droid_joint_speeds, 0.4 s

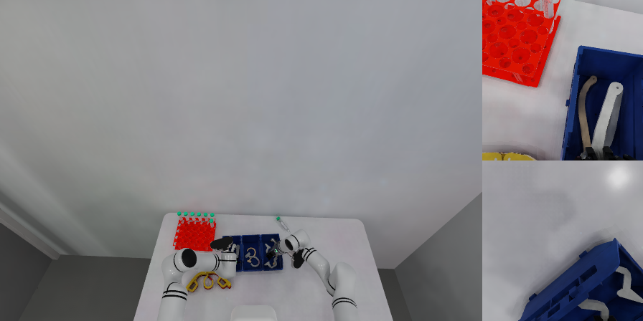R joints 60 101 -123 -46 66 59 162, 471 -93 62, 24 26 -94, -75 66 -1, 7. L joints -90 -93 3 -73 -73 42 72, 425 99 68, 36 3 -93, 22 -97 5, 12. Camera -58 28 1317, 68 1 -73, -1 -100 -2

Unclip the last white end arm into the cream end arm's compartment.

[0.05, 0.10, 0.03, 0.28, 0.07, -0.10, -0.23, 1.00, 0.01, -0.25, -0.07, 0.45, -0.24, 0.17, -0.06, 1.00]
